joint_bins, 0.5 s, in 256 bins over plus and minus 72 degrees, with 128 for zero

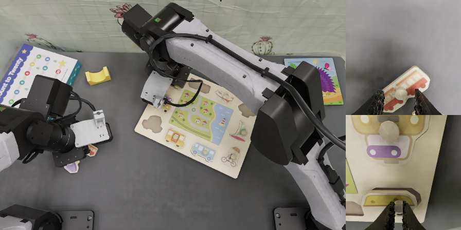R joints 45 145 130 -73 9 -109, 366 26 29, 13 -8 -99, 44 90 -2, 10. L joints -13 76 35 -45 6 57, 188 247 24, 4 -12 -99, -94 -33 0, 31. Camera 82 33 627, 29 -2 -96, -1 -100 1

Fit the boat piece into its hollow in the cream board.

128 128 128 127 128 127 61 128 128 128 128 128 128 88
